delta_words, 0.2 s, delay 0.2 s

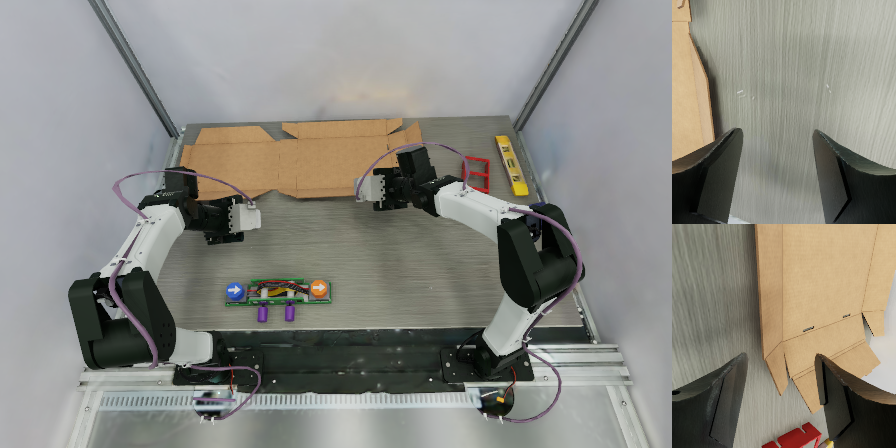R 132 759 553, -44 71 55, -4 -63 78, 53. L -269 751 435, 48 80 36, 7 37 -92, 58. Camera 853, -1 87 50, 100 2 0

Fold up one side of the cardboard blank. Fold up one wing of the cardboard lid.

R tipaway 0 close 1 L left 47 up 15 away 71 tipaway 13 ccw 1 tipleft 4 close 5
